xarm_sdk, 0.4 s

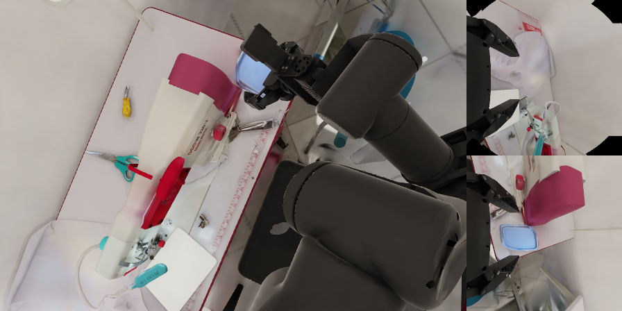R 242 -426 142, 58 -11 -81, -19 -98 0, 108. L 272 332 214, 80 -22 -56, -26 -96 0, 108. Camera 96 -239 816, 18 3 -98, -90 -40 -18
right.set_servo_cartesian([242.0, -426.1, 141.8, 179.8, -36.4, -10.8])
right.set_gripper_position(850)
left.set_servo_cartesian([271.8, 332.3, 214.3, 179.8, -55.7, -15.1])
left.set_gripper_position(850)

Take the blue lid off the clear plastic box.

right.set_servo_cartesian([235.6, -426.7, 119.9, 179.5, -30.2, -22.1])
